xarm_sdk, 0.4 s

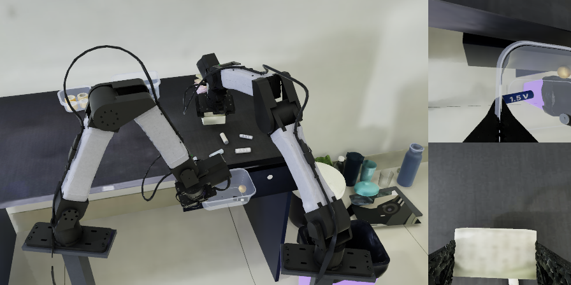R 516 12 70, 51 14 -85, 26 -96 0, 74. L 243 26 -41, 61 1 -79, 34 -91 24, 1. Camera -644 -117 819, 80 9 -60, 11 -99 0
right.set_servo_cartesian([516.2, 12.2, 69.9, 179.8, -32.0, 15.4])
right.set_gripper_position(667)
left.set_servo_cartesian([243.3, 25.6, -40.9, 163.1, -33.9, 30.0])
left.set_gripper_position(12)

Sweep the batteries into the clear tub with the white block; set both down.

right.set_servo_cartesian([517.7, 11.2, 57.8, 180.2, -31.9, 15.5])
right.set_gripper_position(496)
left.set_servo_cartesian([243.3, 25.6, -40.8, 163.0, -33.8, 30.0])
left.set_gripper_position(0)
